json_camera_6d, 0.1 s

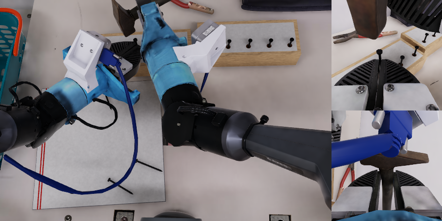R -36 -171 640, -29 -80 53, -16 -50 -85, 20. L -62 -113 722, 59 -55 59, 79 54 -29, 2. Camera 708, -7 -37 -93
{"right": {"position": [-0.036, -0.171, 0.640], "rotation": [-0.944, 0.328, -0.017, -0.160, -0.503, -0.850], "gripper": 0.020}, "left": {"position": [-0.062, -0.113, 0.722], "rotation": [0.165, -0.635, -0.755, 0.788, 0.545, -0.287], "gripper": 0.002}}

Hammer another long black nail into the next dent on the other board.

{"right": {"position": [-0.039, -0.172, 0.639], "rotation": [-0.946, 0.323, -0.024, -0.151, -0.507, -0.849], "gripper": 0.000}, "left": {"position": [-0.059, -0.110, 0.726], "rotation": [0.174, -0.636, -0.752, 0.785, 0.551, -0.285], "gripper": 0.000}}
